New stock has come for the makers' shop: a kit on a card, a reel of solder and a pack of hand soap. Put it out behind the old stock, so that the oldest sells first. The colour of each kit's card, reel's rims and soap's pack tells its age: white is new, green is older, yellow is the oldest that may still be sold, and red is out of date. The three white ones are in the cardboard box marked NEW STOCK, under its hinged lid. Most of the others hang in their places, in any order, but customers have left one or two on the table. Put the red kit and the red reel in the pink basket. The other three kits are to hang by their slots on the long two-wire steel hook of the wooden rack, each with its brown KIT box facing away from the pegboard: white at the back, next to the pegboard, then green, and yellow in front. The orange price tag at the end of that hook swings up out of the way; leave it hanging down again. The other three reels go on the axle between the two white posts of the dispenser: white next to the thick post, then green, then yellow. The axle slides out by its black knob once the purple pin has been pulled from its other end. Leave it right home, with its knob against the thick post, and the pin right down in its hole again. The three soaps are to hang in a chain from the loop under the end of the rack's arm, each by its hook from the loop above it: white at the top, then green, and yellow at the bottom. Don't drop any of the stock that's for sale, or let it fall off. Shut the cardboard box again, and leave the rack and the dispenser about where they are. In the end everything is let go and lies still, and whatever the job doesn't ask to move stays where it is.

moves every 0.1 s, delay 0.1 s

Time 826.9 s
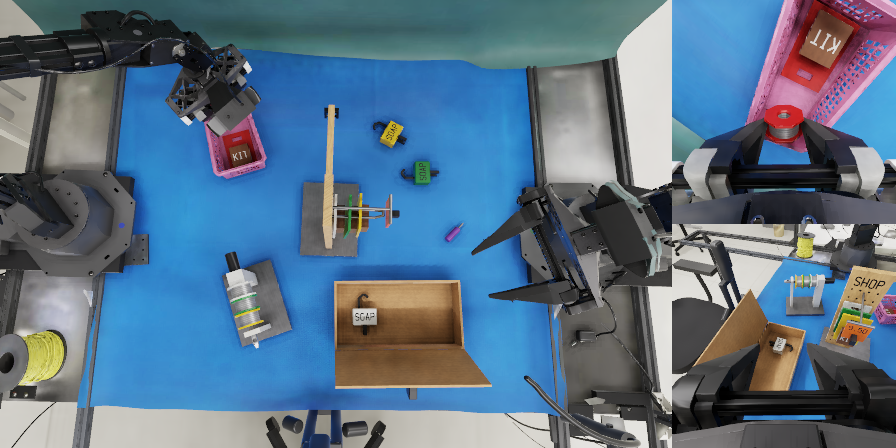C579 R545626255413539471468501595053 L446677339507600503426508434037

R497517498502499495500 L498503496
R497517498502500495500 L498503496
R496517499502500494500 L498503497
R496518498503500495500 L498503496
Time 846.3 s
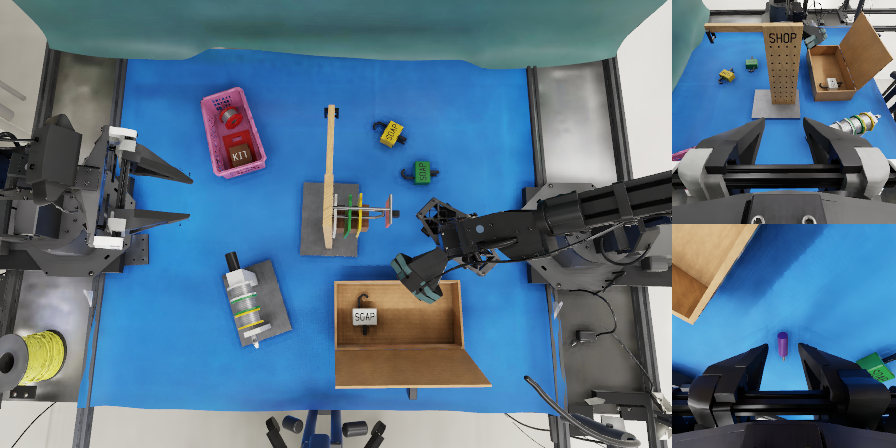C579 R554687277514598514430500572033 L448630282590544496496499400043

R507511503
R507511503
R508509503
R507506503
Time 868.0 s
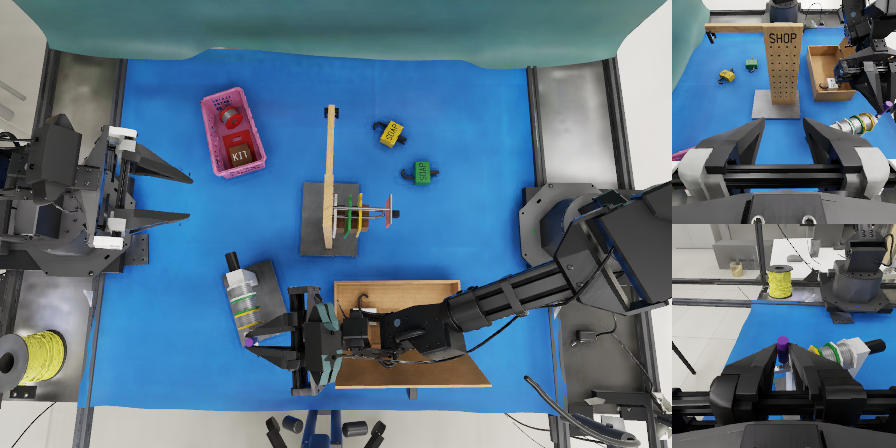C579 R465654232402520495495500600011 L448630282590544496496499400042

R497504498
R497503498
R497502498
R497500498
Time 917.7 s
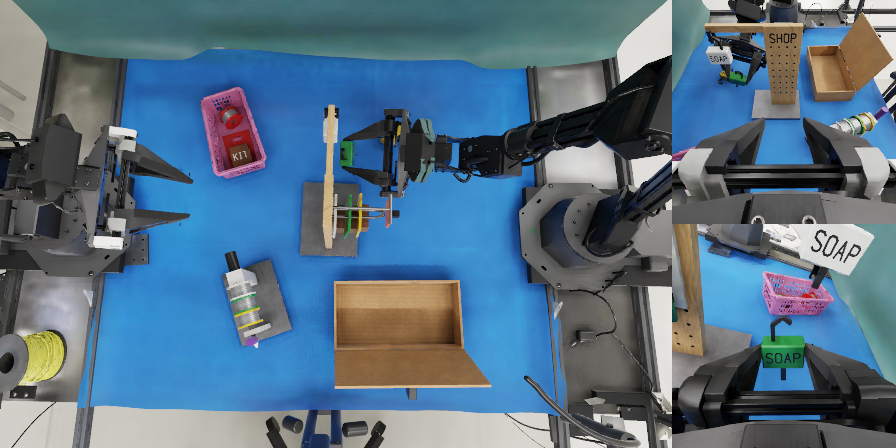C579 R502667312402517510504467594044 L448630282590544496496499400042

R501474497500491521490
R501482499499494514490
R499489501499497508490
R499495501499499503490
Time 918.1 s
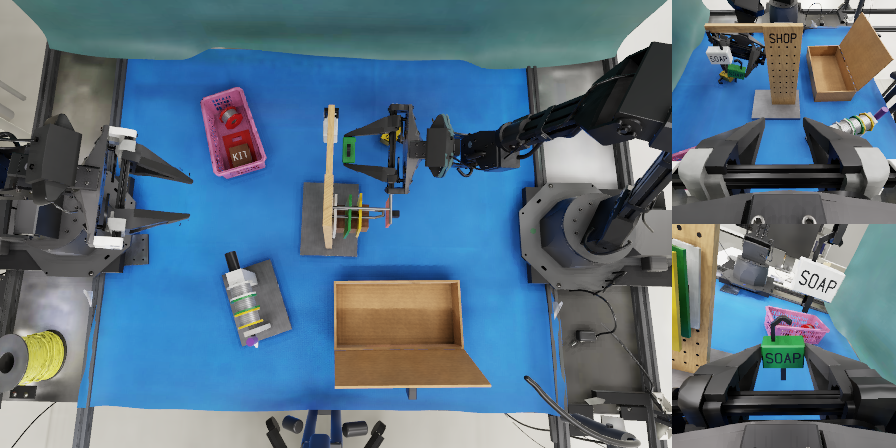C579 R503661311400500502502467594044 L448630282590544496496499400042

R499496501
R499497501
R499497502
R498496501
R499497501
R498497501
R499497502
R498496501
R498497501
R499497501
R499497502
R499497502
R499496501
R499496501
R498497501
R499497501
R499496501
R499497501
R498496501
R498496501
R499496501
R499497501
R491494502500500502490
R484492502501499503490
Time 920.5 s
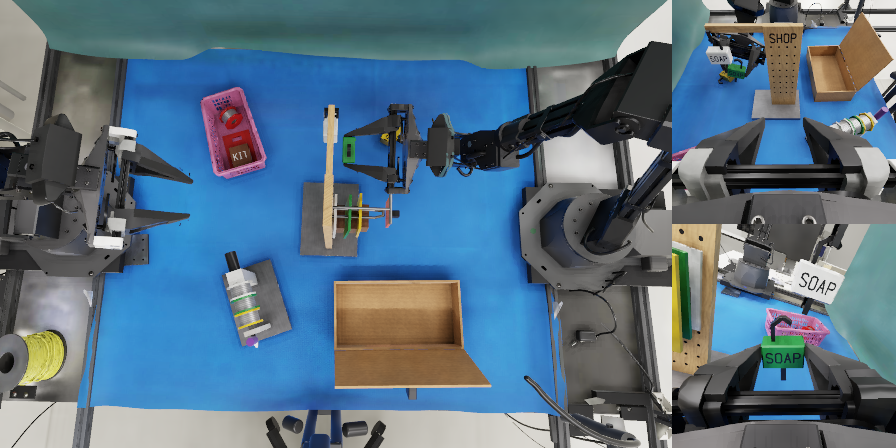C579 R502661312400500502502467594044 L448630282590544496496499400042

R486492501
R486494499
R486495499500500501490
R486495499
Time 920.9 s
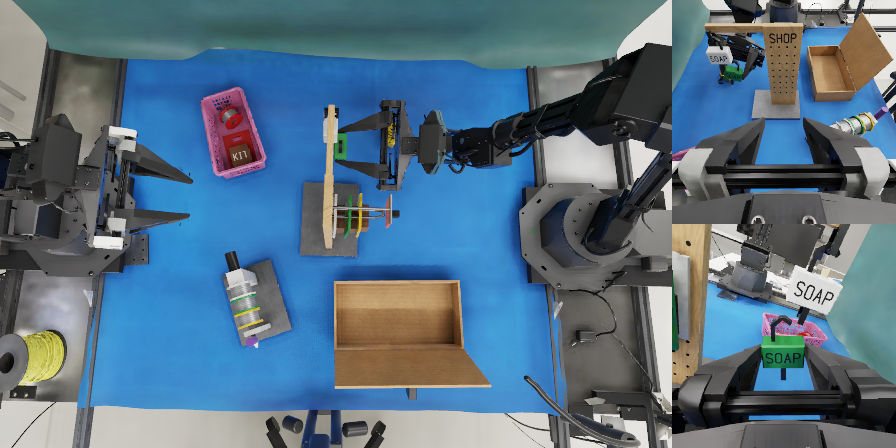C579 R498659312400499502502466594044 L448630282590544496496499400042

R490496498
R492492501
R493488504500500502490
R494488503
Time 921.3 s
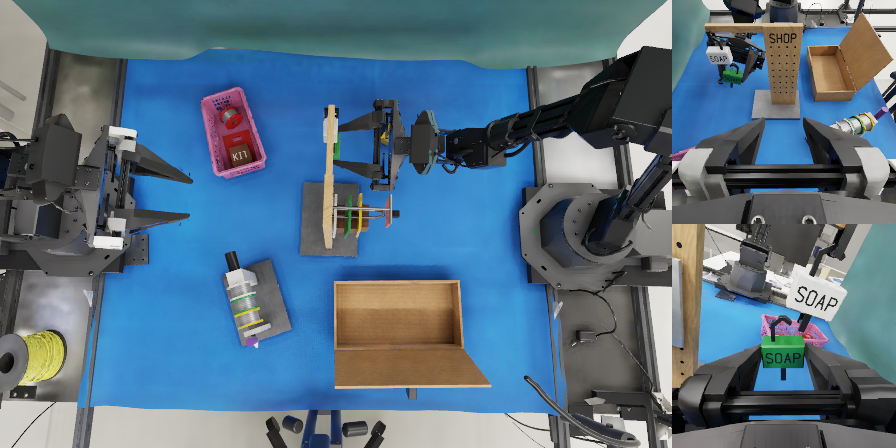C579 R496659313400500502502466594044 L448630282590544496496499400042

R496488502
R497490500
R498491500
R499493499
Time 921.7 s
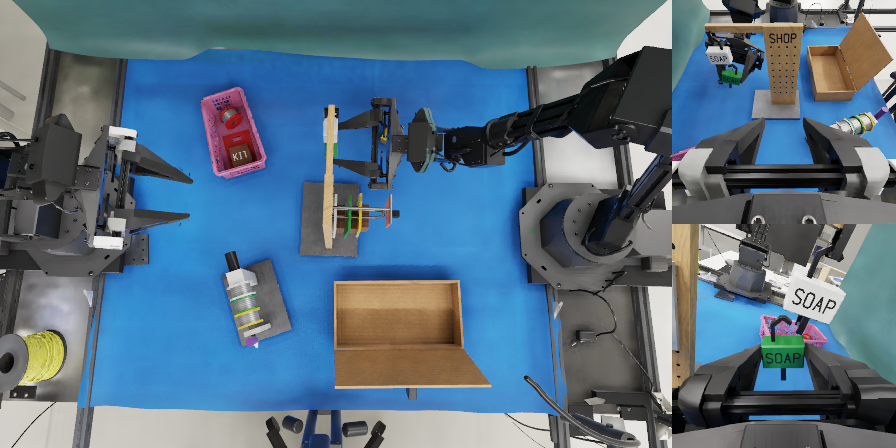C579 R495659313400500502502466594044 L448630282590544496496499400042

R499494499
R499494499
R499495500
R499494500
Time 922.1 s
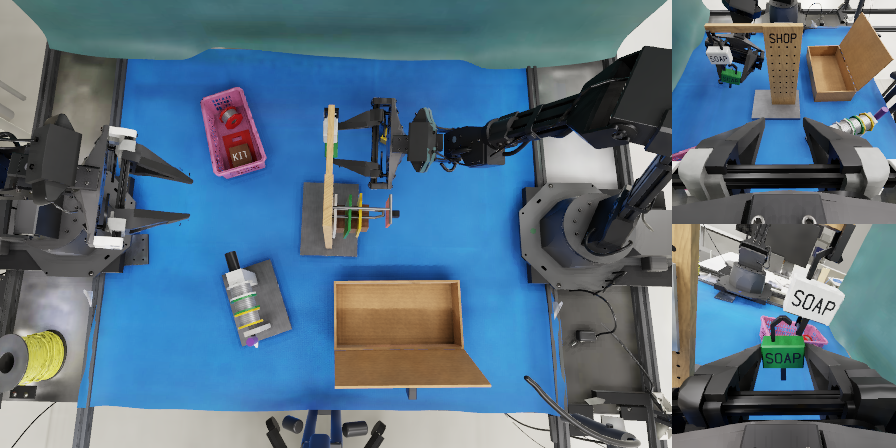C579 R495658313400499502502466594044 L448630282590544496496499400042

R499496500
R499496500
R498495500
R499496500
R499497501
R499497500
R499497500
R499496500
R499497500
R499497500
R499497500
R499497501
R499497501
R499497500
R499497500
R499497501
R500497500
R500498500
R499498500
R499497501
R498496500
R498497501500499501490
R498496500
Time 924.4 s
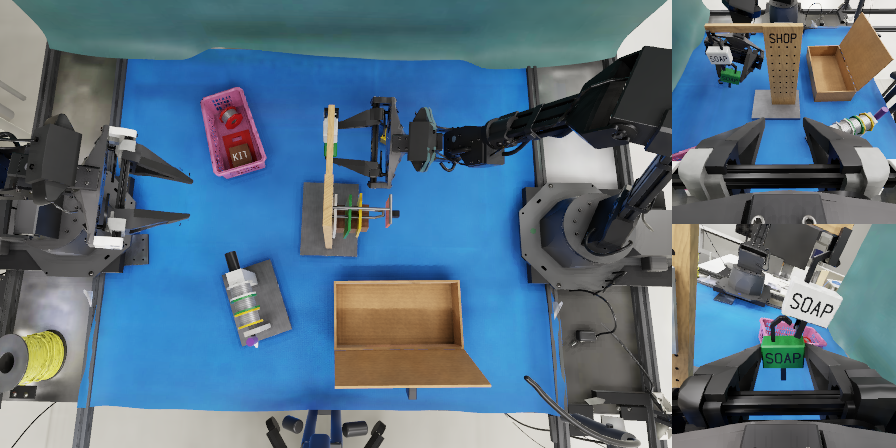C579 R495658313400498502503466594044 L448630282590544496496499400042

R499498500
R500499500
R500500500
hold
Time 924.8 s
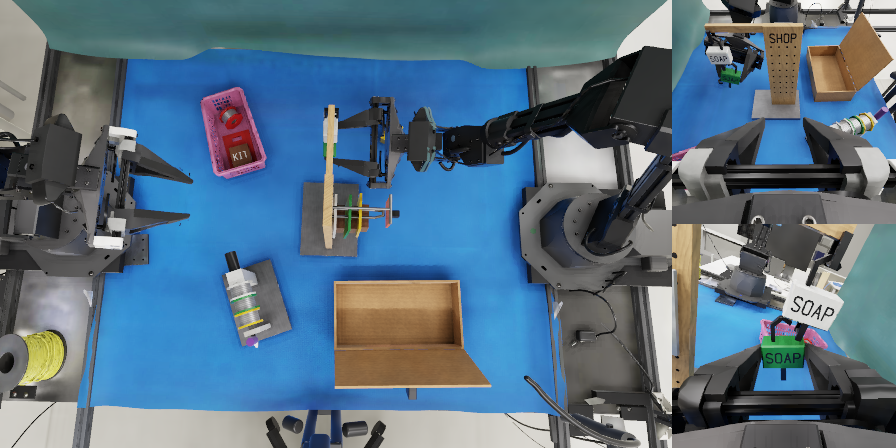C579 R495657312400497501502466594044 L448630282590544496496499400042

hold
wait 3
R500499504
R499497507
R500497511
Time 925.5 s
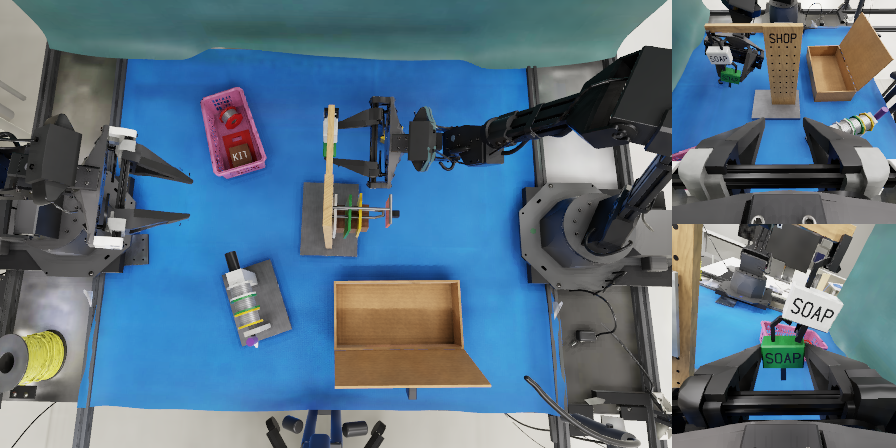C579 R494657313400497501502466594044 L448630282590544496496499400042

R500499512
R501499513
R500500512
R500502509
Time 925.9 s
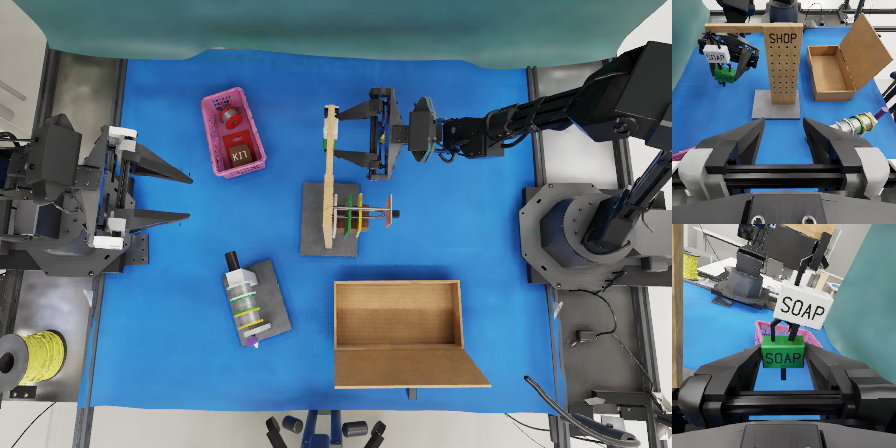C579 R495656317400496501502465594044 L448630282590544496496499400042

R500502505
R501507498493499499490
R501509495488499499490
R501509494488499499490
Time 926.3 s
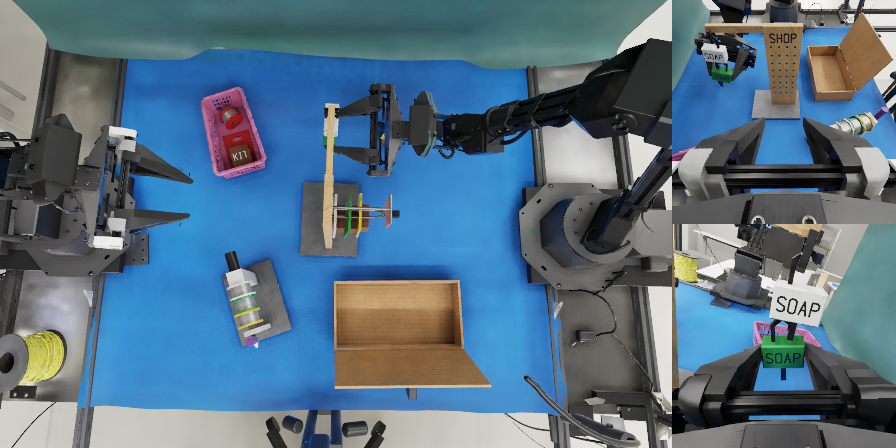C579 R495656317400496501502471596044 L448630282590544496496499400042

R501509493486499499490
R501509492483499498490
R501510490482499498490
R502510490481499498490
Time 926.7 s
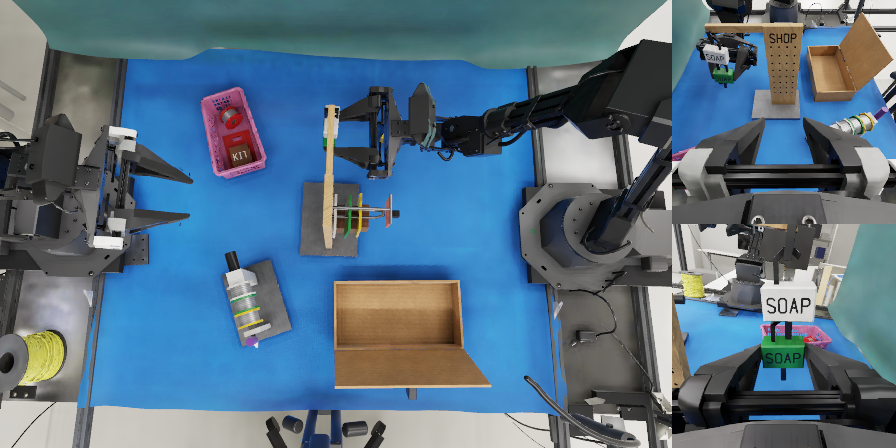C579 R494657316400496501501489599044 L448630282590544496496499400042

R502509492487500498490
R503508494494500498490
R503508497
R502508499
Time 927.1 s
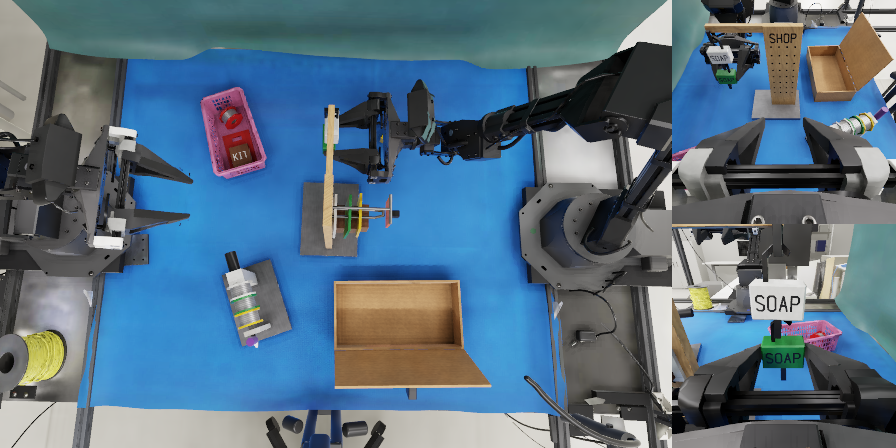C579 R494658315400496501501499600044 L448630282590544496496499400042

R502508499
R502507498
R502506498
R502506498
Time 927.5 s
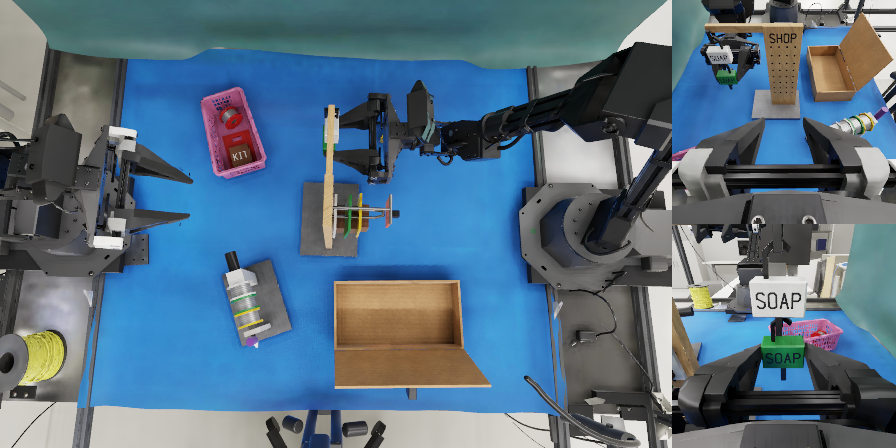C579 R494658315400497501501500600044 L448630282590544496496499400042

R502506498
R502505498
R502506498
R502505499
R502506498
R502505498
R502506498
R502506498
R502506498
R502505498
R502506498
R502505498
R502504499
R501502498
hold
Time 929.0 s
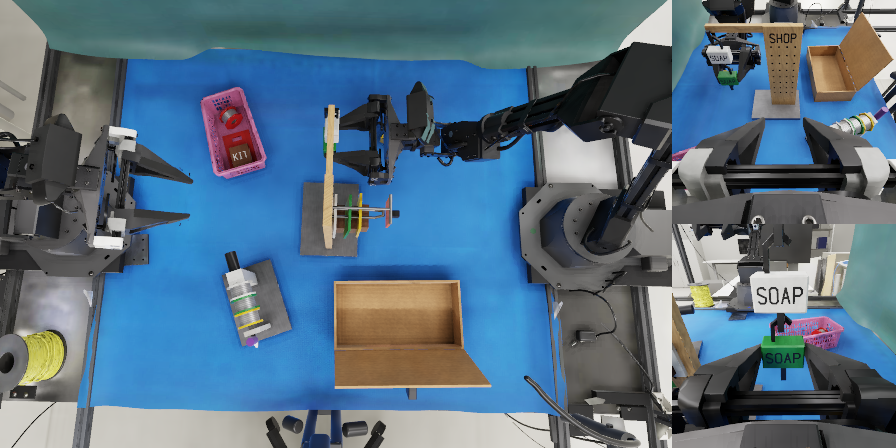C579 R495659314400497500500500600044 L448630282590544496496499400042

R501502500
hold
hold
R501502500
R501502499
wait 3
R500501499500500500518
R500500500500500500518
R500500500500501500513
hold
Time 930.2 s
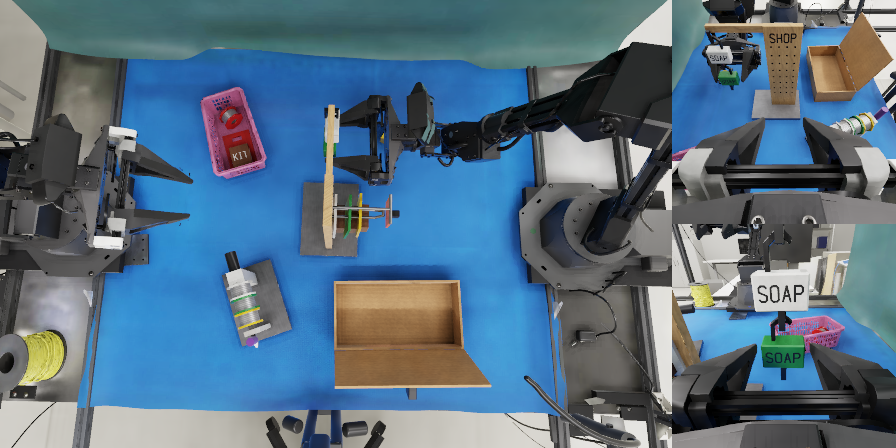C579 R495660315400497501501501600060 L448630282590544496496499400042

hold
hold
hold
hold
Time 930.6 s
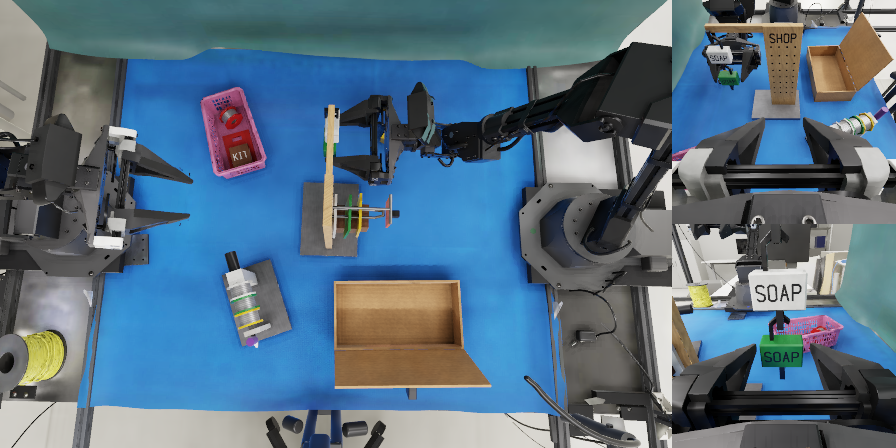C579 R495660315400497501501501600060 L448630282590544496496499400042

hold
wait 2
R511501501
R522502502
R525508510500504495500
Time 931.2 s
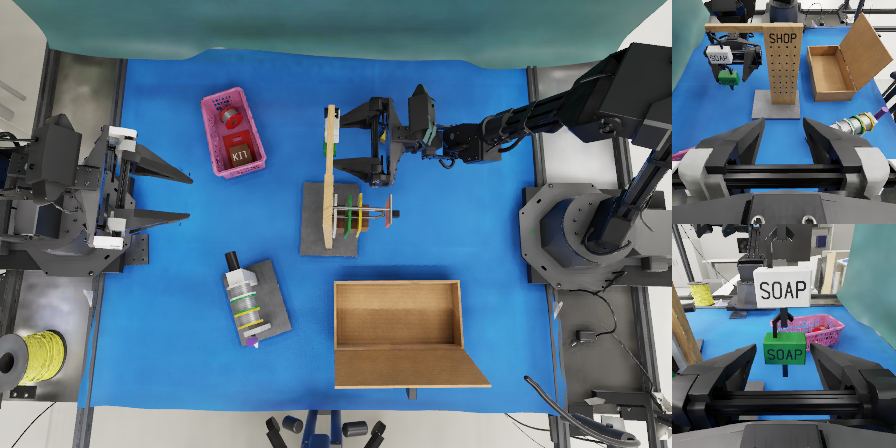C579 R498661313400498500500501600060 L448630282590544496496499400042

R524514520501508491500
R517519525501511487500
R512523528501512486500
R506524531500512485500
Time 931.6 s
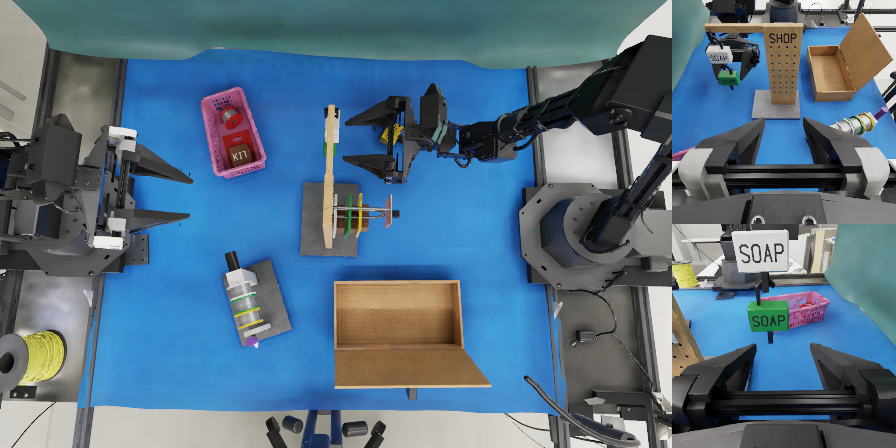C579 R504668320401513511511500599060 L448630282590544496496499400042

R503524534500513484500
R496521537500513485500
R491517538499513486500
R487515536498512485500
